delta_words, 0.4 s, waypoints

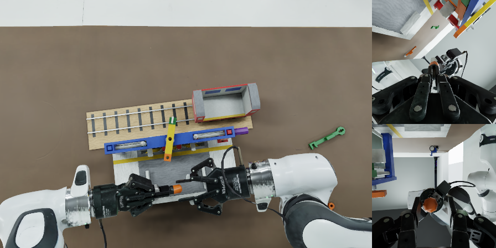R -1 662 -67, -96 25 -15, 15 -2 -99, 40. L -45 653 -68, 96 26 13, 9 -68 72, 8. Camera 873, 1 99 15, 100 -1 0

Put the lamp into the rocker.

R left 10 down 1 away 4 tipnear 2 tipright 1 close 1 L tipaway 0 close 8
